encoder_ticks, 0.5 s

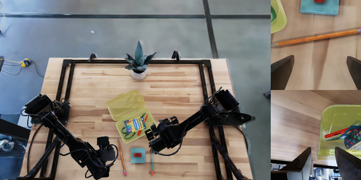R joints 30 111 70 -51 41 -88, -66 -114 75, 58 28 -76, -46 89 -2, 30. L joints -45 110 68 -28 -24 -45, -242 125 56, 7 -50 -87, -100 -8 -3, 70. Camera -312 -10 1042, 42 1 -91, 1 -100 -1
2387,3316,2847,1468,2509,1050,30,1539,3301,2821,1730,1771,1537,70

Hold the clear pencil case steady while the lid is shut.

2387,3317,2847,1468,2509,1050,30,1568,3033,2358,2060,1653,1579,70
